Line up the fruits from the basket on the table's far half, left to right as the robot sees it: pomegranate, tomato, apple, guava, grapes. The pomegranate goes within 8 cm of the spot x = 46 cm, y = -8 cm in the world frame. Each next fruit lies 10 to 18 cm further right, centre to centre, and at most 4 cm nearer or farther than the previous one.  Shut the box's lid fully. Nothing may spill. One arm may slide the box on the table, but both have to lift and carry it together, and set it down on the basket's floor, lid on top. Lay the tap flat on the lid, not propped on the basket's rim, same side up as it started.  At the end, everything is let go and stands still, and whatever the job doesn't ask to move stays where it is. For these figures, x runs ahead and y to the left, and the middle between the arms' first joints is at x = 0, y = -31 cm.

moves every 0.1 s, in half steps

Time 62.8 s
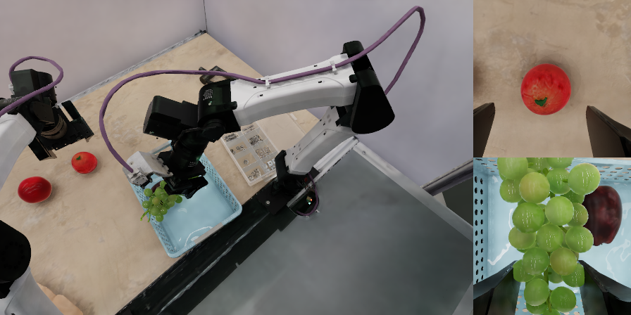C561 R467637307452579461437500577049 L384644342455581537575512565080

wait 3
R499502512500508500490
R499502528500516500490
R496502570500540500490
R495502607500560500490
R496504642500580500490
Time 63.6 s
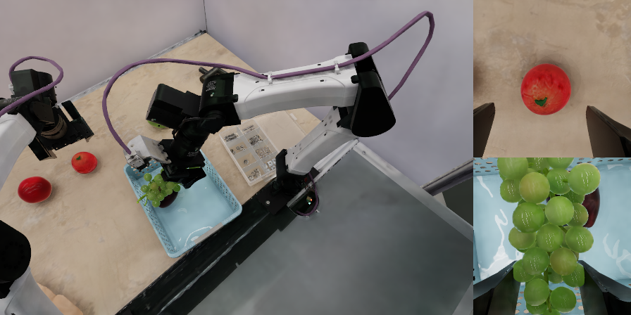C561 R466636316446579470453501588049 L384644342455581537575512565080

R499508657500590500490
R500512663500596500490
R499514666500598500490
R497512666500598500490
R494514668500600500490
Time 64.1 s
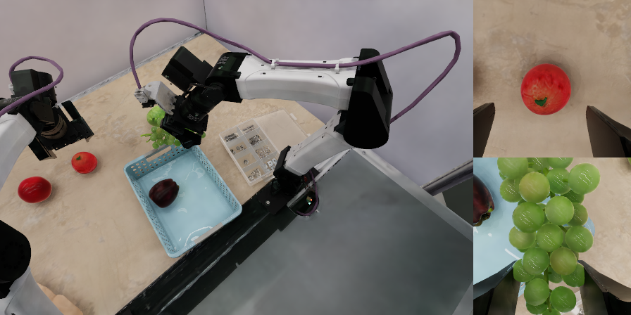C561 R467637346440580506511501599049 L384644342455581537575512565080

R491510672501600502490
R484494676505602504490
R483494674508598507490
R486500670508592507490
R492528651508576507490
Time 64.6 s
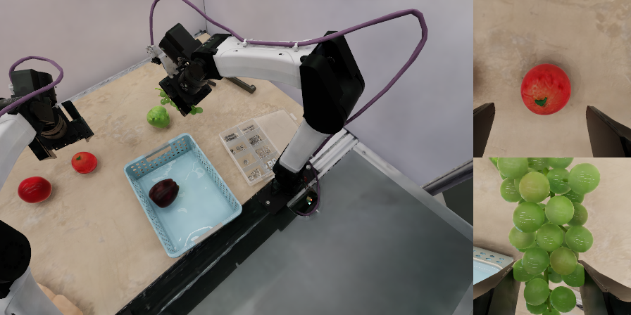C561 R465640375455581537563500577049 L384644342455581537575512565080

R498548637507564505490
R497574615507542505490
R494588600507528505490
R490596589510514506490
R495606577510508506490
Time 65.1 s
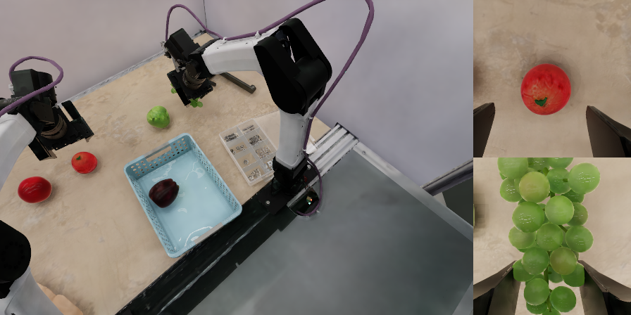C561 R465653392464581546579500562049 L384644342455581537575512565080

R500602552508504503490
R502588533506500503490
R498556522509498504490 L513494495500508500500
R497534515509498504490 L527490490499518498500
R501520515508498503490 L565476473498544496500
